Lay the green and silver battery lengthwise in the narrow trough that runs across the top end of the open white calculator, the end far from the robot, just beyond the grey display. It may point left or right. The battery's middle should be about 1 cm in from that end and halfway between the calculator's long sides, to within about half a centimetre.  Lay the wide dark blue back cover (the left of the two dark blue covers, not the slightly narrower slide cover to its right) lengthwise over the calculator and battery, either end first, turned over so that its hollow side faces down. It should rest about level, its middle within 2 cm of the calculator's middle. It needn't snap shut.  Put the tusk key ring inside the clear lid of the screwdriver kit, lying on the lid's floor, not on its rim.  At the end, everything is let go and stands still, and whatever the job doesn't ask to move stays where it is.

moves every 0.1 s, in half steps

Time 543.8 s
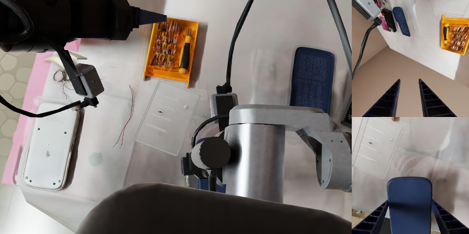C574 R522699282493598520600505508080e589621261 L497653331576560524436567538037e403637264

R485510471494498495490
R490508480496500495490
R493508483496500495490
R494506487
R495504489
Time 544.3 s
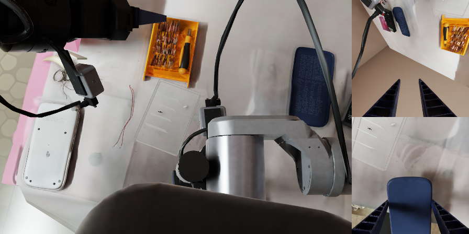C574 R519701277497598517600502508080e584624263 L497653331576560524436567537037e403637264

R495504489499500496490
R495504489
R495504491
R498504492498500499490
R498502494
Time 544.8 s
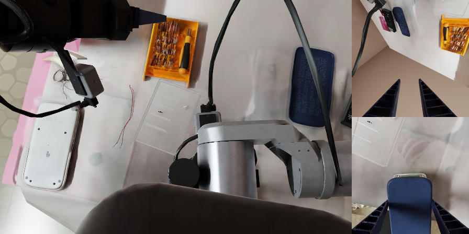C574 R518702275498599516600500508080e582625264 L497653331576560524436567537037e403637264

hold
hold
hold
R500508500 L500500500534528511500
R500516500 L500500500571556523500
R499524498 L499500502581562527500
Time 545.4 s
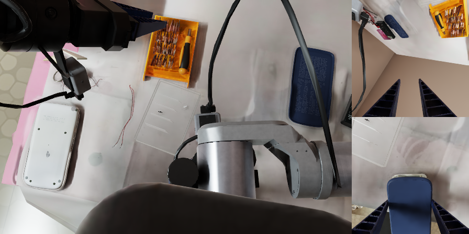C574 R518704275499599516600500508080e582626263 L497653330576560524445541573037e402636265

R499528498 L499498502581564527500
R499528498 L499496504582564524500
R500524500 L499498504582562524500e506500507
R500522500 L499500502580562525500e509500508
R499518498 L501496504580564525500
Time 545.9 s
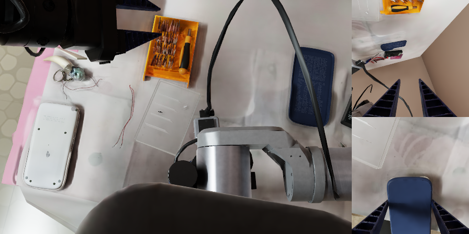C574 R518710275499599516600500508080e581628262 L497654330576560523501463593037e402634266

R499510498 L499496504550534529500
R500504500 L497500505520500534500
R500502500502500499519 L502494499514494535500
R500502500502500499519 L501494498515496537500
R498500499500500500513 L501494498515496537500
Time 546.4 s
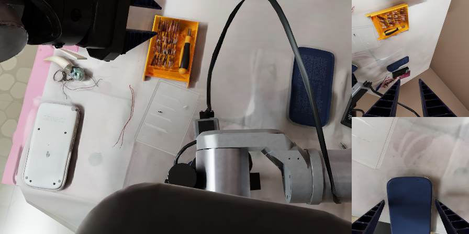C574 R518711275499599516600500508097e581628262 L495655331555576534519449584037e405627274

L502494499516494535500
R504478499 L502494499516494535500e544478544
R508456500 L503496497514496535500e553476545
R524446503 L506494498513496532500
R540446503 L504494501513496530500
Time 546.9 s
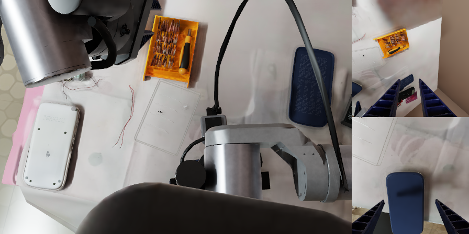C574 R522703274499599516600499508098e585624262 L494655331527585546531447579037e415620285

R540456503 L504494499509496523500
R545464504 L504494501508496521500e529456527
R559468502 L501496504509496523500e529448527
R563470503 L497496505511496524500
R537482500 L499496502506496515500
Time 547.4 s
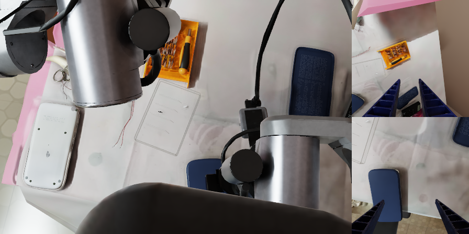C574 R536695275500599516600499508098e598615256 L494654331508585553538449577037e424611291

R537480500
R553474497 Le489460505
R561472501 Le485452506
R537482500 L498496507
R532484501e525486470
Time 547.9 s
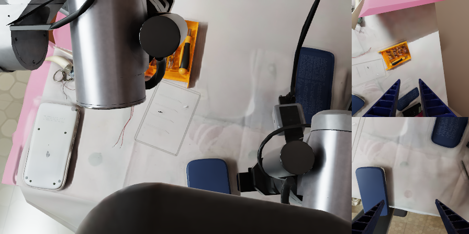C574 R548690275499599516600499508098e608607249 L495655331506585553539449577037e424605292

R531484499e524486468 Le492474500
R530486502 L501496502e490466501
R523488502 L497494505
R519490501 L501496502
R515492500
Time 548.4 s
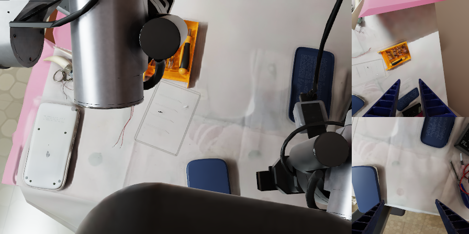C574 R554687275499599516600499508098e612604243 L495654331506585553539449577037e423601293

R512492499 Le494478500
R510494499 Le494474500
R509494502 L499496504
R511494501
R511494501
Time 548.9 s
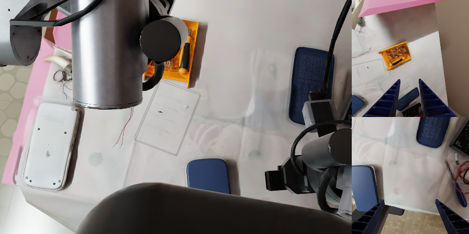C574 R557685275499599516600499508098e614601240 L495655331506585553539449577037e423598293

R504498501 L501496502e496486499
L501496502e496486499
hold
hold
hold
L485518498502498506500
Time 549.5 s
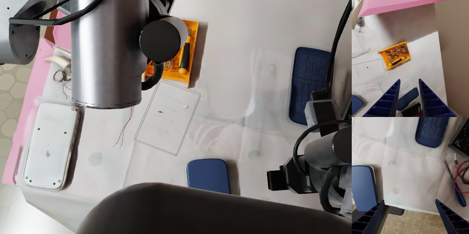C574 R558685275499599516600499508098e614601240 L494655331506584553538449577037e423597293

L471538494503496512500
L459554489504496515500
L459560487503496518500
L458560485504496520500
L461558486504496520500e511510503
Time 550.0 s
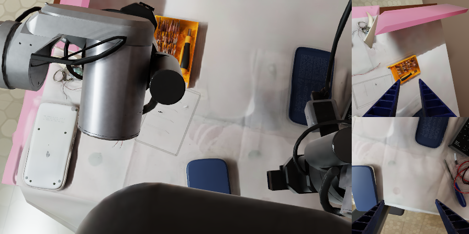C574 R558685275499599516600499508098e614601240 L484668330491582557542451577037e423602293

L460560484504496520500e513508502
L459558489506496519500
L475536493501498512500
L473538491501498512500
L464548492504496515500e518510503
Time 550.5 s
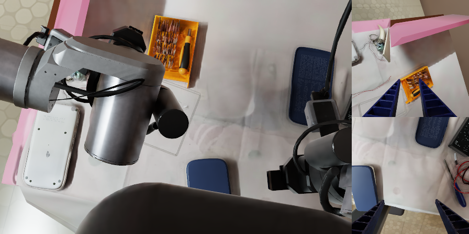C574 R558685275499599516600500508098e614601240 L475680328478578559545454577037e426606293

L456564486502494520500e524516503
L476534497503498512500
L474534495503496512500
L462548492504494515500
L461556488503496518500e527520500
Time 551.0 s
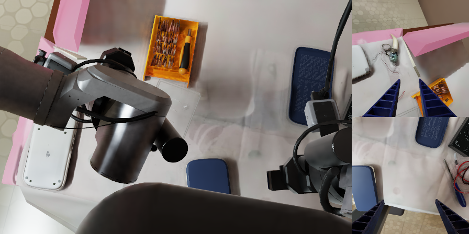C574 R558685275499599516600500508098e614601240 L466692326465572560548458577037e431611293

L473536493501498512500e524502503
L480524504503498510500
L481526507503498510500
L482526503501498510500
L487522504502498508500
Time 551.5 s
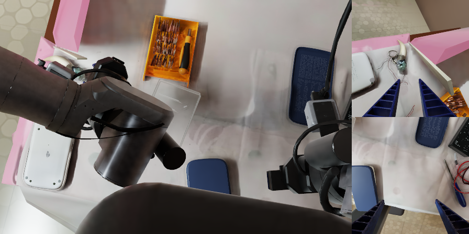C574 R558685275499599516600500508098e614601240 L461699326458567561549461578037e435613293

L488516503502498506500
L490514501
L492512502501500504500
L494512502
L494512500501500504500
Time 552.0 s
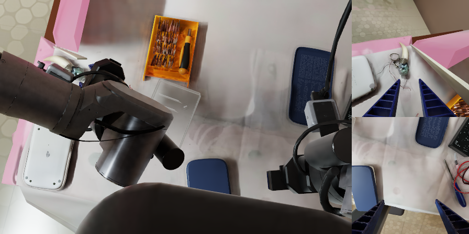C574 R558685275499599516600500508098e614601240 L458702327455565561550462578037e436616293

L494510500501498504500e513504501
L496508501
hold
hold
L504502499
L504502499
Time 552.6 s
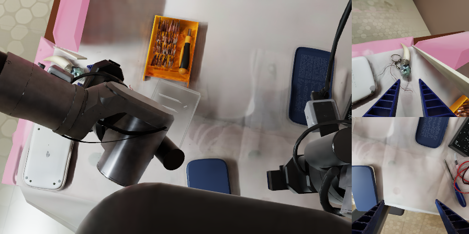C574 R558685275499599516600500508098e614601240 L457703327453564561550462578037e437616293

hold
hold
L497508503497500503500
L490516507493498504500
L482524509491496505500
L479528512490496503500
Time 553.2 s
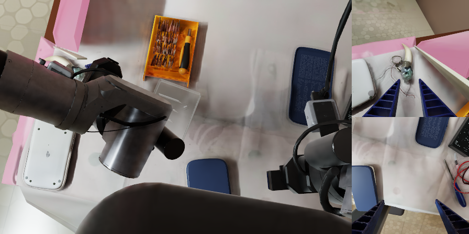C574 R558685275499599516600500508098e614601240 L455707329451566557550468580037e437617292

L481526512492498502500
L479522514
L481520514e485522490
L481518514e482526489
L487512504
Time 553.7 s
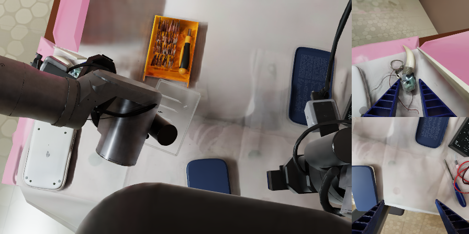C574 R558685275499599516600500508098e614601240 L451712332450567555550470581037e435621291

L494504502
L498500501498498501463
L498500501498498501463
L500500500500500500476
hold
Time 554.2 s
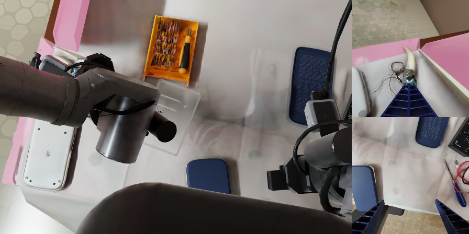C574 R558685275499599516600500508098e614601240 L450712333450567554549470582000e435621291

hold
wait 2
L509490489
L517478479
L530466468500502500500
L537460462500506500500
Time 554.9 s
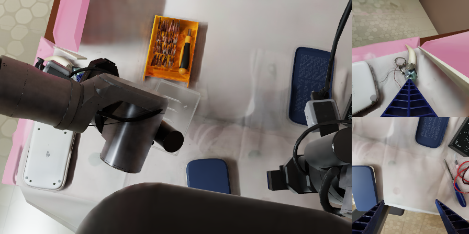C574 R558685275499599516600500508098e614601240 L454707328450567555550471581000e436620291

L544470464499516498500
L544480471499524498500
L542488473500532500500
L541494478500536500500
L541496476498538501500
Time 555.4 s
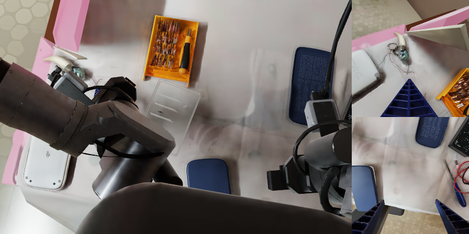C574 R558685275499599516600500508098e614601240 L465703321466567566569470566000e437618292

L541496478498538501500
L539496478500538500500
L538498479501536502500e484512494
L537498477501536502500e474518491
L536498475498536501500
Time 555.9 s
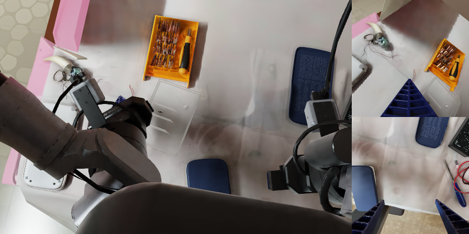C574 R558685275499599516600500508098e614601240 L477702315490567574587470538000e434619291

L536500475498536501500
L538496479500536500500e468510490
L538496479500538500500e459516487
L535500475498534499500
L537500477498536501500
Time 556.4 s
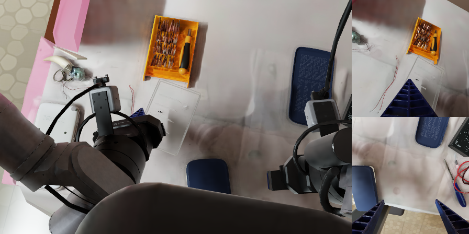C574 R558685275499599516600500508098e614601240 L488702309516567572595470507000e429619290

L538496479501538502500e466504489
L519496488501520502500e460520483
L515500487498514499500
L525498486499522498500
L521498488500522500500e471508486
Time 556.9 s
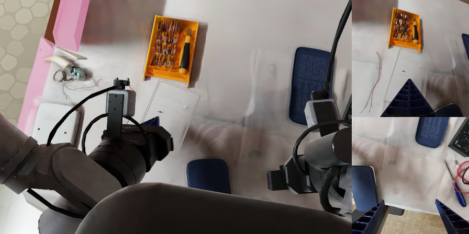C574 R558685275499599516600500508098e614601240 L495701305532567567594470484000e423620288

L511498495501512502500e467520480
L507500496500508500500
L513498494499512498500
L509500495500510500500
L510498497502510501500e479514483
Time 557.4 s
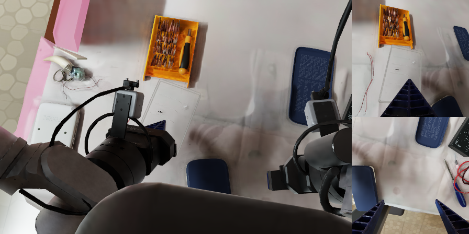C574 R558685275499599516600500508098e614601240 L498701303539567563592471474000e418621286

L509498495500510500500e474518481
L505500496498506499500
L508498498500508500500
L506500498
Le494506493
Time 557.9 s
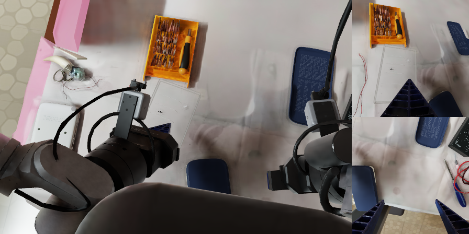C574 R558685275499599516600500508098e614601240 L500701302543567560590470469000e415623284

Le494506493
L497500503
L497498505
L497498503
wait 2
L484502511502492501538
L470502519502484501538
